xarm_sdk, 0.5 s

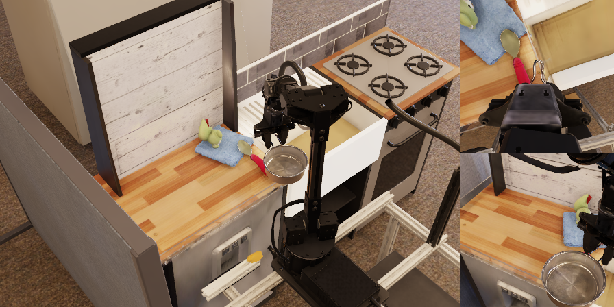R 252 -135 218, 4 -1 -100, -33 -94 0, 22. Camera -443 537 1134, 56 -44 -71, -62 -79 0
arm.set_servo_cartesian([252.3, -134.7, 218.3, 179.9, -2.2, -19.3])
arm.set_gripper_position(352)

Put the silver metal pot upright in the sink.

arm.set_servo_cartesian([254.6, -149.2, 212.0, 179.4, -1.6, 1.7])
arm.set_gripper_position(0)
